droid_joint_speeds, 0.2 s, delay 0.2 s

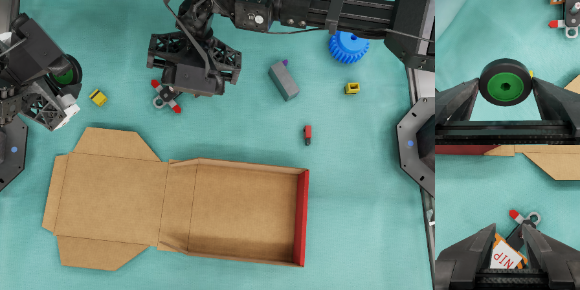R joints -19 33 -19 25 73 -109, 88 49 123, -35 20 -91, 14 98 16, 29. L joints -6 -36 57 43 59 -61, 103 255 173, 57 -30 -77, -71 -64 -28, 60. Camera -160 13 786, 22 -2 -98, -1 -100 2

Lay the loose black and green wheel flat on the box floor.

[-0.18, -0.15, 0.40, 0.71, -0.04, -0.13, 0.54, -0.73, 0.54, -0.04, 0.57, 0.51, -0.84, 0.71]
